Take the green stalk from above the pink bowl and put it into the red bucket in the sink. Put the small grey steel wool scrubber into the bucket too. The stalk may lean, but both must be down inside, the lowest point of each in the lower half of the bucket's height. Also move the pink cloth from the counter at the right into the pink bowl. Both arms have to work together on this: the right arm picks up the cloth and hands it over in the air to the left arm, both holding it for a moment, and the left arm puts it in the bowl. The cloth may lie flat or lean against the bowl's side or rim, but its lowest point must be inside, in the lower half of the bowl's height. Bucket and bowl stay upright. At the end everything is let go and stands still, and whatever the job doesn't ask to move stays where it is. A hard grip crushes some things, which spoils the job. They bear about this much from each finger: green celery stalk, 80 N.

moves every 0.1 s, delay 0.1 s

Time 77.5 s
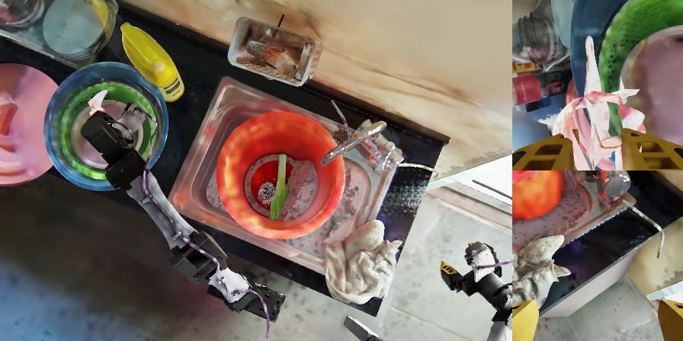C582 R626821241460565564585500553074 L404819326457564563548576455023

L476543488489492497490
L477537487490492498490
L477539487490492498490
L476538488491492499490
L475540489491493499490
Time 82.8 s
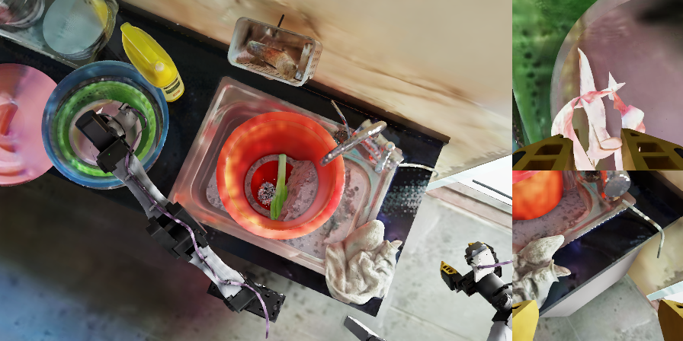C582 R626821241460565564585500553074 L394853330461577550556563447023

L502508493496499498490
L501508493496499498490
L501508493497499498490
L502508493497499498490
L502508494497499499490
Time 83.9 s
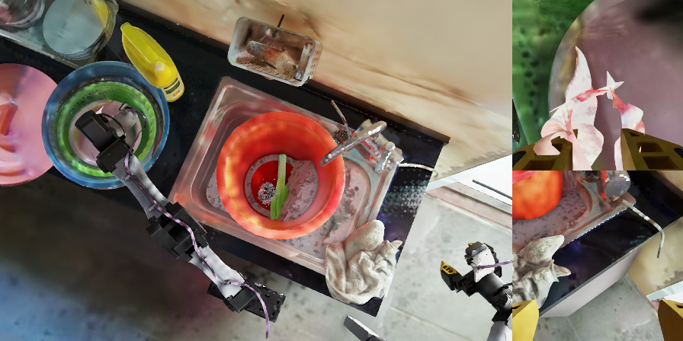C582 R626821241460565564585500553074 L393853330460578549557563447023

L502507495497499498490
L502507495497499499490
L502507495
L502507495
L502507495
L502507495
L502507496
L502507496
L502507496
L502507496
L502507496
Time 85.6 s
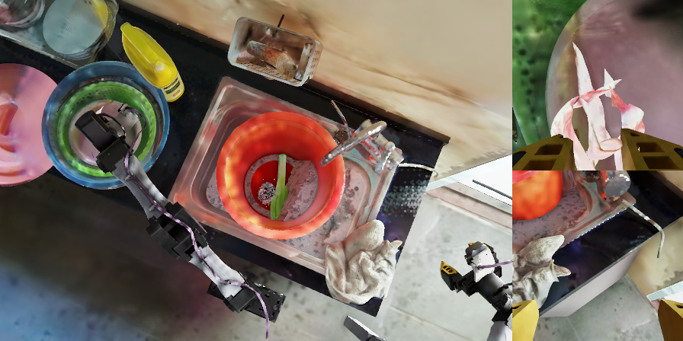C582 R626821241460565564585500553074 L393853329460578548557562446023

L503506497
L503506497
L503506497
L503506497
L502506497
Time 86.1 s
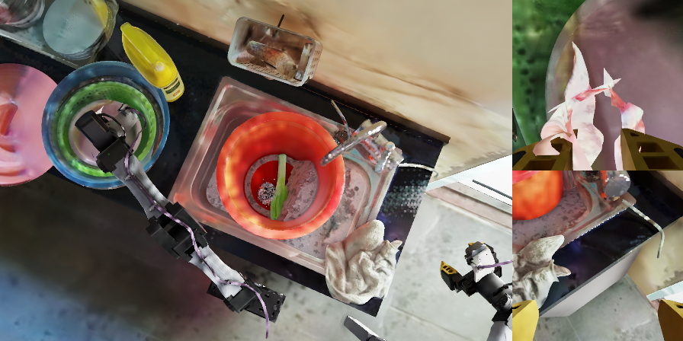C582 R626821241460565564585500553074 L393853329460578548557562446023

L503506498499500498540
L503506498499500498540
L503505498499500498534
L506502502501502498506
L508498506502503498500
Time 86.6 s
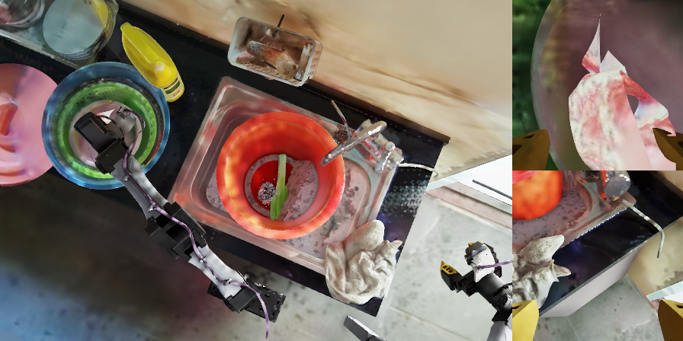C582 R626821241460565564585500553074 L392855326458580544558560446064

L509497507503503498500
L509497507503503498500
L509497508503503498500
L516479499503503498500
L524462491503503498500
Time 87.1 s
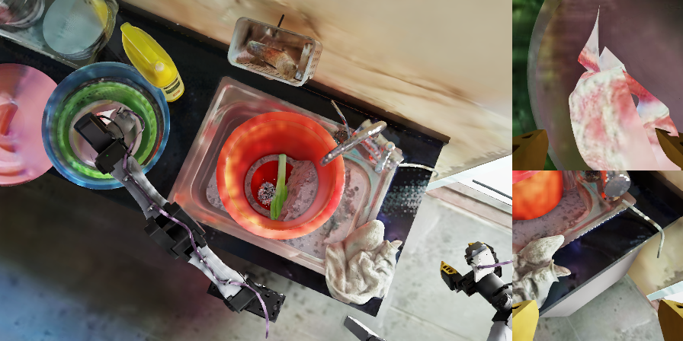C582 R626821241460565564585500553074 L392856326458580543559560446065

L530443484503503499500
L524435490506503501500
L524419491508503503500
L529422486508504502500
L536426478506504501500
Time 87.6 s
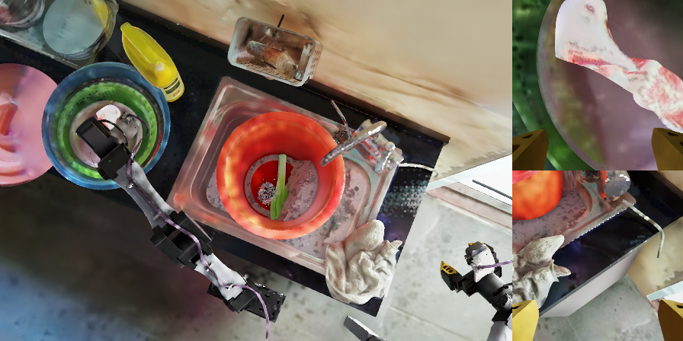C582 R626821241460565564585500553074 L397846319459581541560558444065

L540428472505504500500
L541427471505504500500
L542430469505504500500
L544433468505504500500
L536452477504504499500
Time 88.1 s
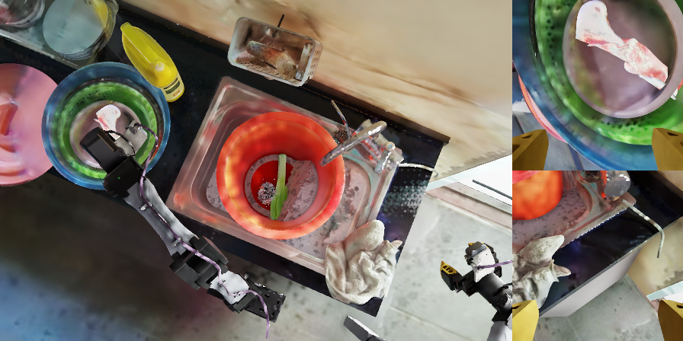C582 R626821241460565564585500553074 L407824308458580543559559445065

L526467488504504499500
L518482496503504498500
L516487500503504498500
L514485501504504499500
L513484503505504500500
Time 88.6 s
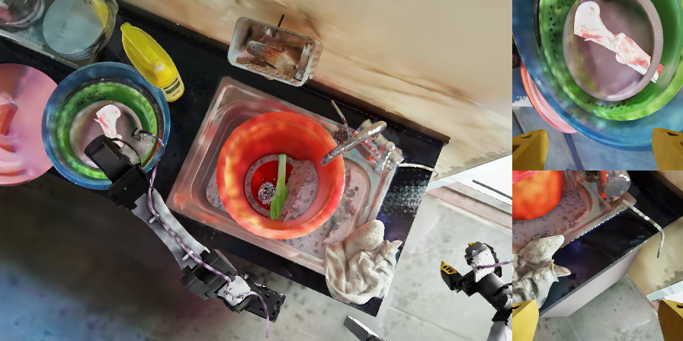C582 R626821241460565564585500553074 L411818303459581542559558445065

L512483503505504500500
L512483503505504500500
L512483503505504500500
L512483504505504500500
L512483504505504500500
L512483504505504500500
L511483504506504500500
L511483504506504501500
L511483504506504501500
L511483504506504501500
L511481505506504501500
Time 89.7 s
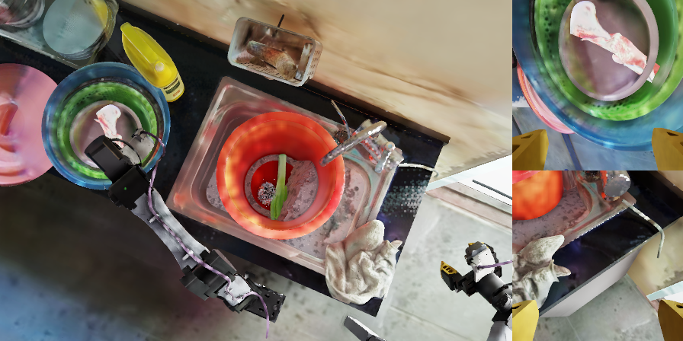C582 R626821241460565564585500553074 L412819303460582541560557444065

L511480505506504501500
L510482505506503501500
L510485506505503500500
L509486506505504500500
L509486506505504500500
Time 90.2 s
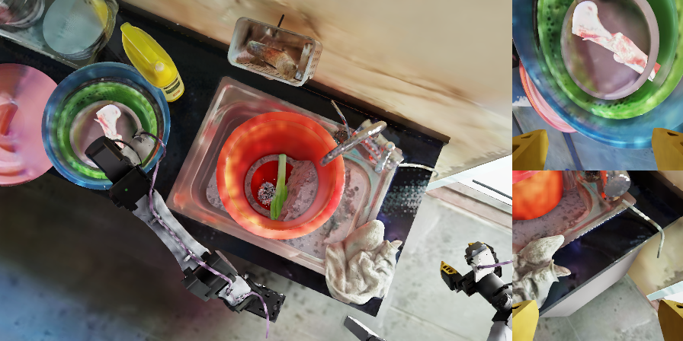C582 R626821241460565564585500553074 L412818302459581542560558445065

L509486506505503500500
L509486506505503500500
L509486506505503500500
L509486506505503500500
L509486506505504500500
L509486506505503500500
L507489504504503500500
L505492504503502500500
L504494504503502500500
L505494504502502500500
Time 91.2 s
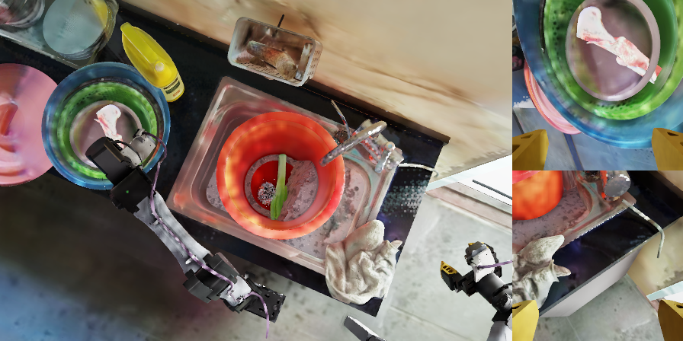C582 R626821241460565564585500553074 L413816303460580544559559445065

L505494504502502500500
L504494504
L504494504
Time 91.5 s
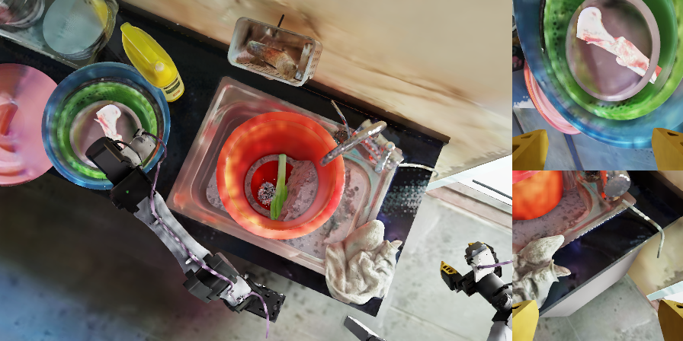C582 R626821241460565564585500553074 L413816303460580544559559445065

done
